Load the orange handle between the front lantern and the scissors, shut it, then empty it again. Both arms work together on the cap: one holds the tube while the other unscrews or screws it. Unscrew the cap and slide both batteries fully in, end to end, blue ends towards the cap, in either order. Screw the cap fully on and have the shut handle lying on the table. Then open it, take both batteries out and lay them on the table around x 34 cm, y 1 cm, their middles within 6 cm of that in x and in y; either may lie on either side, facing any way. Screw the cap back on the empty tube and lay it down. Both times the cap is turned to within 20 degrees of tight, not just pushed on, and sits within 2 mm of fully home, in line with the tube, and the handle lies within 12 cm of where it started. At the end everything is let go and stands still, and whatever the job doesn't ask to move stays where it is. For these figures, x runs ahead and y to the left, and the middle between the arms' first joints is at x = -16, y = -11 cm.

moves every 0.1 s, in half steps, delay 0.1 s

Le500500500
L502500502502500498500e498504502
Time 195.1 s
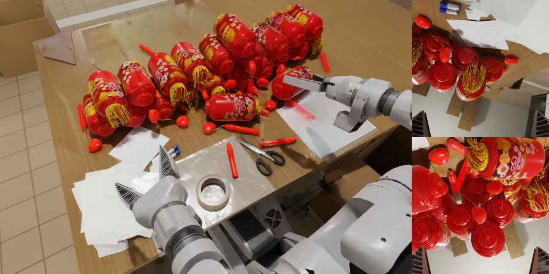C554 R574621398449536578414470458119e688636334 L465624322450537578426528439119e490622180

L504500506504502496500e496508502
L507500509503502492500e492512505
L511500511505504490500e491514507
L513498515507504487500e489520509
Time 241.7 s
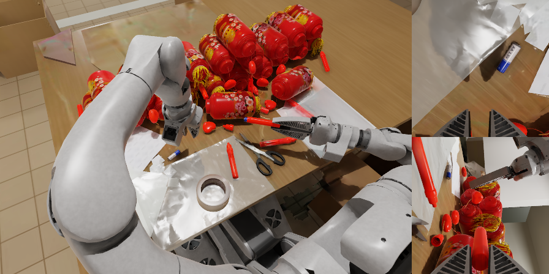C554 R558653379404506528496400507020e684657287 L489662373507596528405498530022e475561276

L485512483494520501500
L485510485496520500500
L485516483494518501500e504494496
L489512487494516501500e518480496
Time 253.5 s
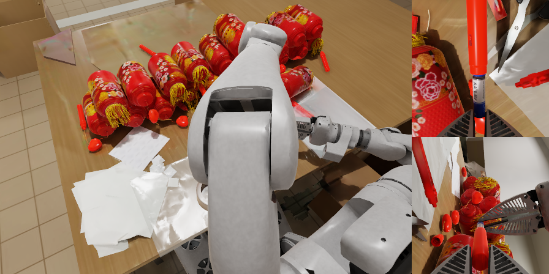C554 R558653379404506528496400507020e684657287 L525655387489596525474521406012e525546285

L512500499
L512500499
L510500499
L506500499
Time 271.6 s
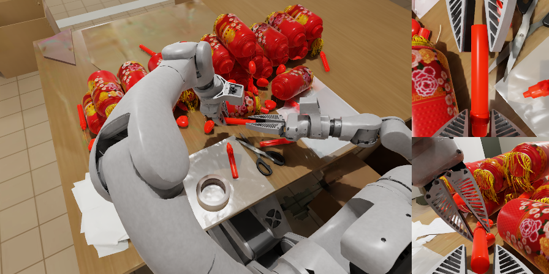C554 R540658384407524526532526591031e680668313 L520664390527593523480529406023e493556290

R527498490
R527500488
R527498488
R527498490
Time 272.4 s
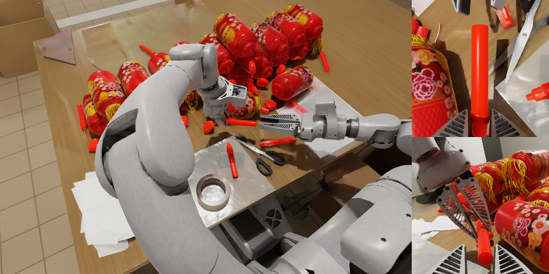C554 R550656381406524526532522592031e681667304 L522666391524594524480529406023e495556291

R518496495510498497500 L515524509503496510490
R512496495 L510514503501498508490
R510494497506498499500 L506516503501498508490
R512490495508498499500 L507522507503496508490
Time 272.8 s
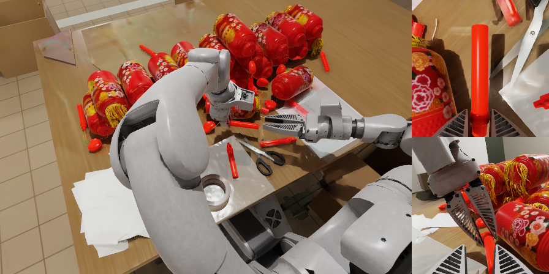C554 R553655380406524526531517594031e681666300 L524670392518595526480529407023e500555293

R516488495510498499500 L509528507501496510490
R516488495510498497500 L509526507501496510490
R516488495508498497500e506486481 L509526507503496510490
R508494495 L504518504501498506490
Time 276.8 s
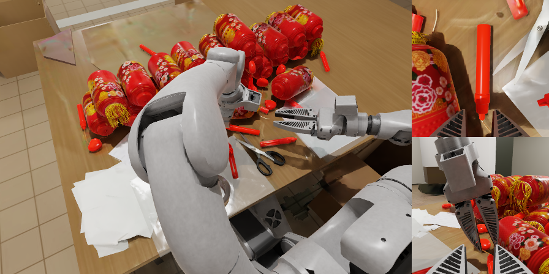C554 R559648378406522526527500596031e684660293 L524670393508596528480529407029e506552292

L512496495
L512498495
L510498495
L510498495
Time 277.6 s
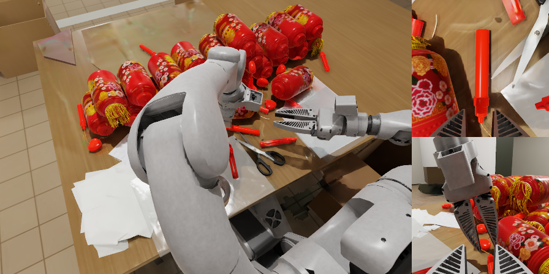C554 R559648378406522526527500596031e685660293 L525669392509596528480529407029e506552291

hold
L502512502504500502500
L502524504506500503500
L498530504506500505500
L494530504506500505500
L490524503504500504500
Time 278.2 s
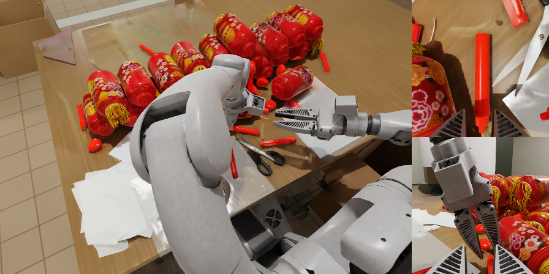C554 R559648378406522526527500596031e685660293 L528673393509594532478533408029e507552292

L491524507
L491528511
L491526509
L489518509
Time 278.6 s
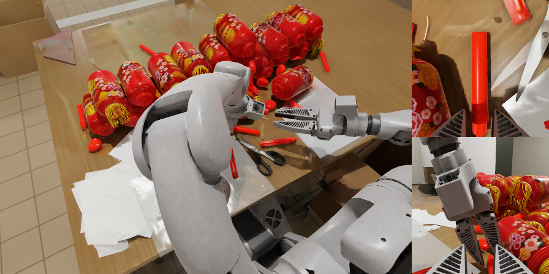C554 R559648378406522526527500596031e685660293 L528678393509594532478534408029e507553293

L489514509
L489510509
L489508507
L486504505
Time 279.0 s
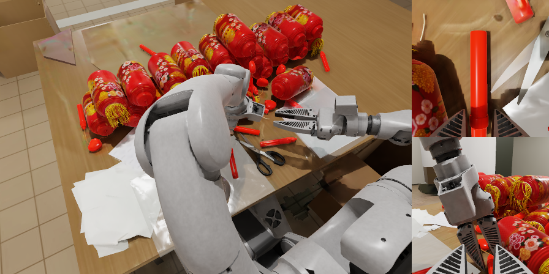C554 R559648378406522526527500596031e685660293 L529680394509594532478533408029e507554295

L486504505
L488502505500498504471
L488502505500498504471
L492502503500498502478
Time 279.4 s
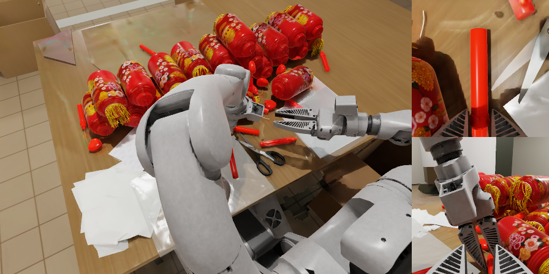C554 R559648378406522526527500596031e685660293 L528680394508594532478533408023e507554295

L492500503500498500478
L494500502500498500478
L491478493498500494490
L489454485493502487490
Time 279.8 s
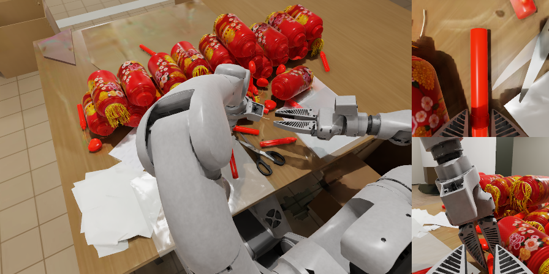C554 R559648378406522526527500596031e685660293 L527680394508594532478533408023e506554295

L487440485492506481490
L483438487494506478490
L475444488492504479490
L469448489492504481490
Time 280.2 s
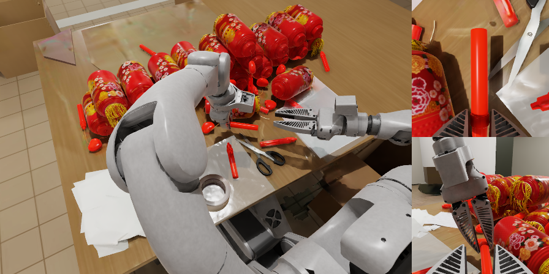C554 R559648378406522526527500596031e685660293 L524669390520594526480530407023e498554291

L480470496497502488490
L494490501
hold
hold
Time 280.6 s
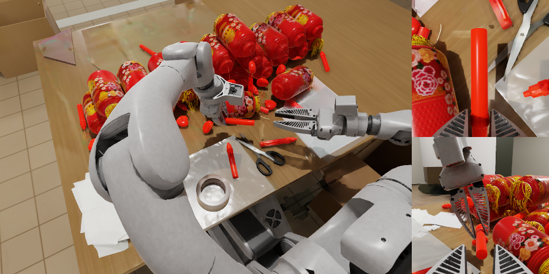C554 R559648378406522526527500596031e685660293 L520664390527593524481529406023e493556290

hold
hold
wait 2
R494510502
R488520505
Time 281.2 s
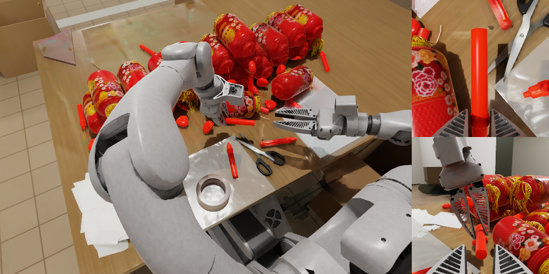C554 R559648378406522526527500596031e684660293 L520664390527593523480529406023e493556290

R486524505
R486520505
R484518505
R481518508
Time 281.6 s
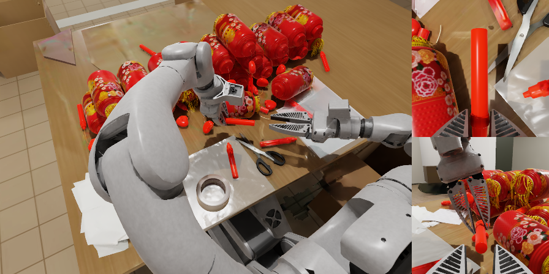C554 R556653379406522526527501596031e684661293 L520664390527593523480529406023e493556290

R479518508
R481516508502498502500e503500510
R481512508e503498514
R476512506
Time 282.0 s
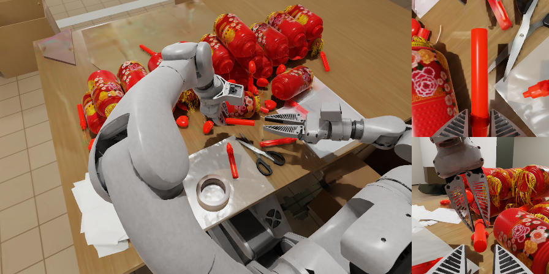C554 R552656381406521526526500596031e683663296 L520664390527593523480529406023e493556290

R474512506
R476510506
R474508506
R473504508
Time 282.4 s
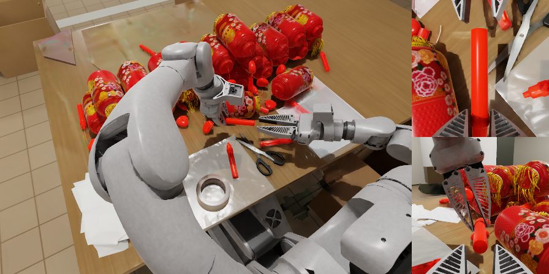C554 R548659382406521525526500597031e683663300 L520664390527593523480529406023e493556290

R471504509
R470506507
R472506504e503496532
R480504504e504494524
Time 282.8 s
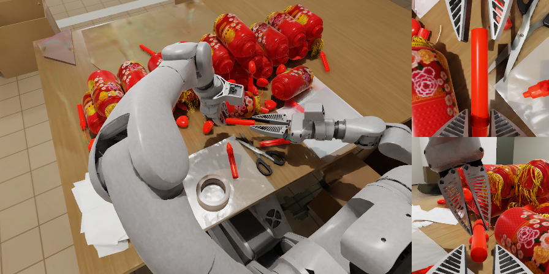C554 R542660384406521526527500596031e683664307 L520664390527593523480529406023e493556290

R484502499
R490502499
R492498501
R496498500
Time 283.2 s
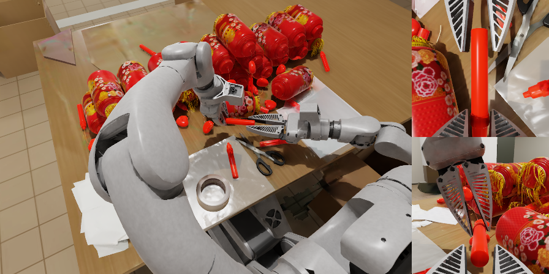C554 R540661384406522526526500597031e683664310 L520664390527593523480529406023e492556290

hold
R498498498502500502468
R498498498502500502468
R500498500500498500480
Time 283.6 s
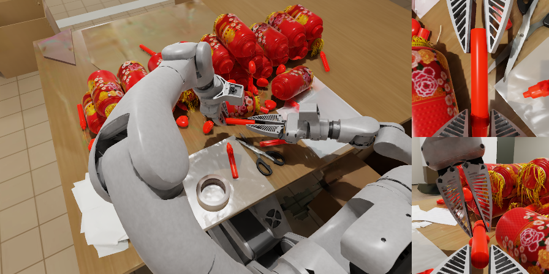C554 R539661384406521526526500596020e683664310 L520664390527593523480529406023e492556290

R500498500500498500481
R500498498500500500481
hold
R500500498543490488490
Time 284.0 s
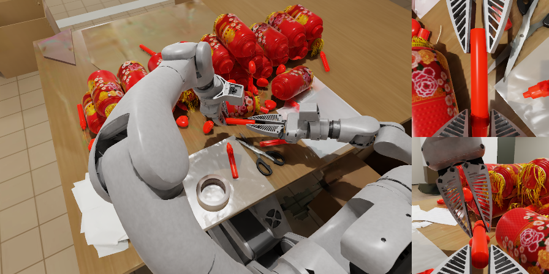C554 R539661384406521525526500597020e683664310 L521664389527593523480529406023e492556290

R500500500586480477490
R498500498604478473490
R498500494608476473490e516472495
R499502492600476473490e514472501
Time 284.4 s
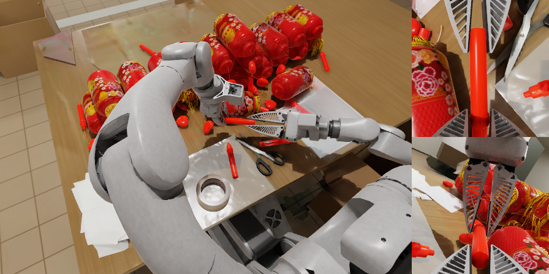C554 R540660385406521527511444582020e684662309 L520664390527593524480529406023e492556290

R501504490590478474490
R501504492580482477490
R501504494576482477490
R505504494551488486490
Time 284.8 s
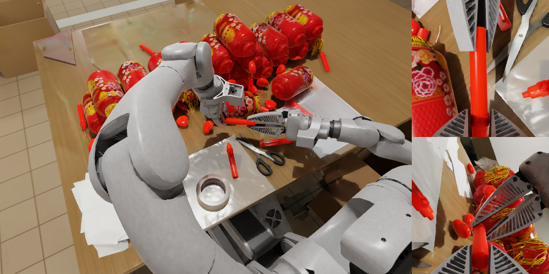C554 R540659385406520527487404523020e686659309 L520664389527593523480529406023e492556290

R507504491525492492490
R513502493510496495490
R517500493
R523500490
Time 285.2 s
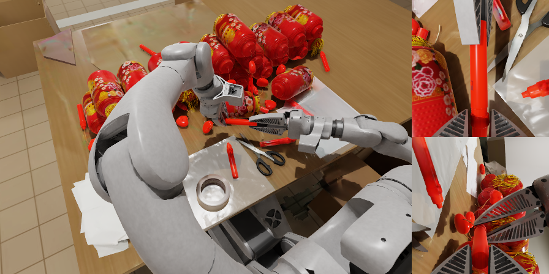C554 R542659384406520526482402511020e686659308 L520664389527593523480529406023e492556290

R527498492
R526500496
R515502487
R504502478498498502490
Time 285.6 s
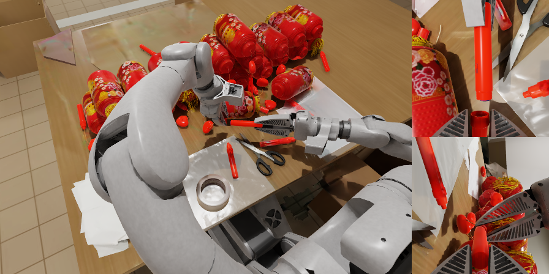C554 R546658382405520526482402511020e687658304 L520664389527593523480529406023e492556290

R497500470
R498502472498496500490
R498500472
R497500470498496500490
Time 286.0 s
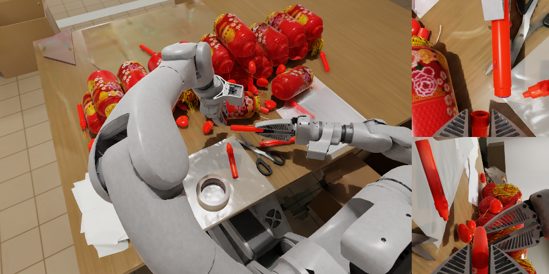C554 R545658377405519523483402511020e687658300 L520664389527593523480529406023e492556290

R500500472
R488502481498498500490
R479504488498498500490
R473504492500496500490
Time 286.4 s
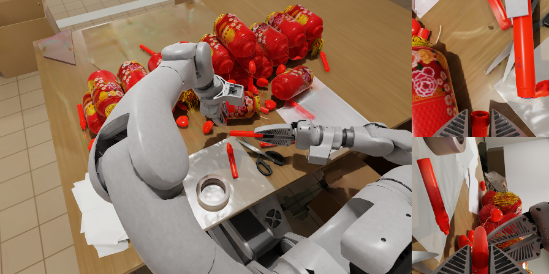C554 R544658371404519521483402512020e687657298 L520664389527593523480529406023e492556290

R471502494
R472500496500498500490
R471498494498496502490
R471500492
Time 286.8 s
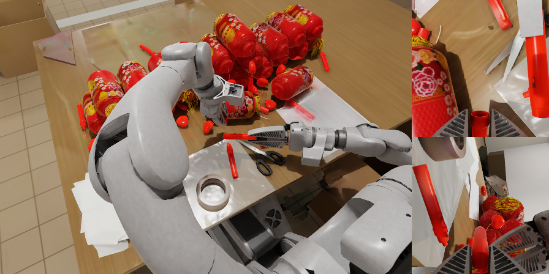C554 R538659369404520518482402512020e687658303 L520664389527593523480529406023e492556290

R482500498
R480500500500498500490
R474502502
R470502503500498500490
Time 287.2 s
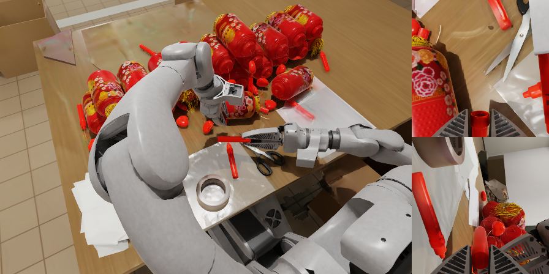C554 R533660368403519516482402513020e686659309 L520664389527593523480529406023e492556290

R470502503500496502490
R472502504
R472504506500498500490
R470502505
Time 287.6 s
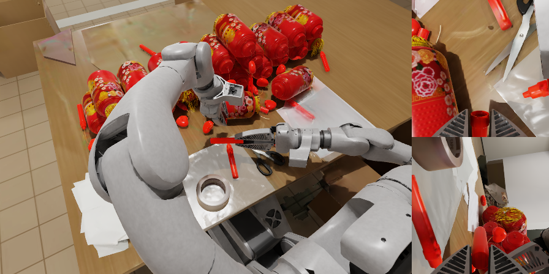C554 R527661367403519513483402513020e685659316 L520664389527593523480529406023e492556290

R478500504500498502490
R478500504
R474506504500498500490
R470506505500496500490
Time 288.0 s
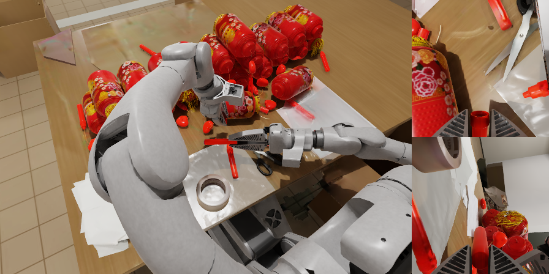C554 R522662367402519511483402513020e684659324 L520664389527593523480529406023e492556290

R470504505
R470504507500498500490
R472504506
R472502506500498502490
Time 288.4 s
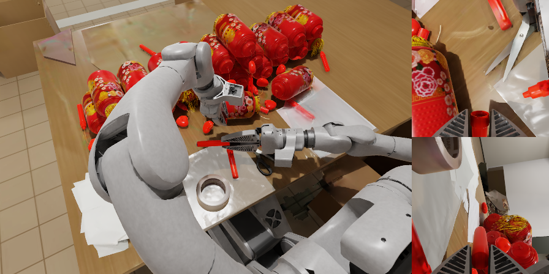C554 R516663367402519508483402514020e682657332 L520664389527593523480529406023e492556290

R478502506
R481504508502498500490e484506525
R480504506e484512521
R481496510502498502490
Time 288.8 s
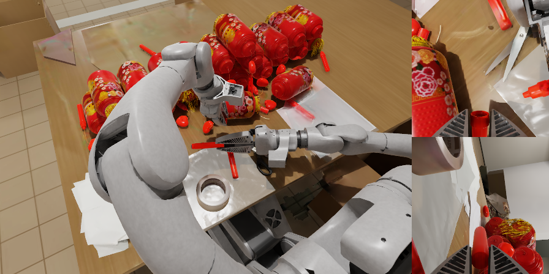C554 R512665366402519506482403514020e679656339 L520664389527593523480529406023e492556290

R483500509
R485502507
R487502507e485522507
R489502507500500500490e484534499
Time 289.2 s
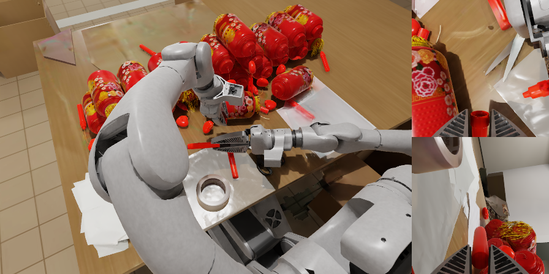C554 R509667366402519505482403514020e677656343 L520664389527593523480529406023e492556290

R487488511
R489492509
R491498509500500502490e486524499
R493500509e485532493
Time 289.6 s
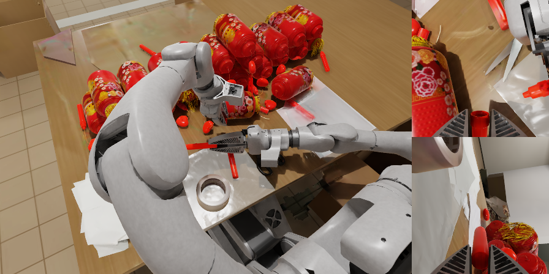C554 R507667366402518504482403514020e675660344 L520664389527593523480529406023e492556290

R493494509
R493496507
R493500507
R493500509502500500490e486522497
